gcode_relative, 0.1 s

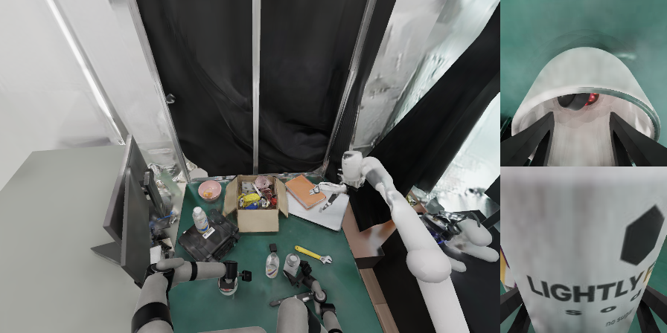R 389 -276 69, 75 65 -11, 65 -76 0, 78. L 340 44 69, 1 15 -99, -100 7 0, 47. Camera -60 -65 1280, 69 -4 -72, -8 -100 -2

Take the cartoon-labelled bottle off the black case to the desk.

T1 G91 G1 X0.1 Y0.6 Z0.7 A0.0 B0.0 C0.0 S79.1
T2 G91 G1 X0.0 Y0.0 Z0.0 A0.0 B0.0 C0.0 S46.8
